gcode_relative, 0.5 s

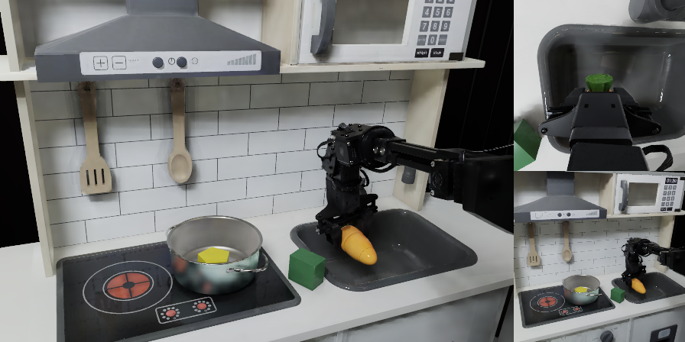R 368 -93 22, 9 -21 -97, -3 -98 20, 34. Camera -99 289 356, 83 -41 -38, -42 -90 4

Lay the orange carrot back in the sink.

G91 G1 X-2.1 Y-13.8 Z-27.2 A0.1 B-0.1 C-2.4 S0.0
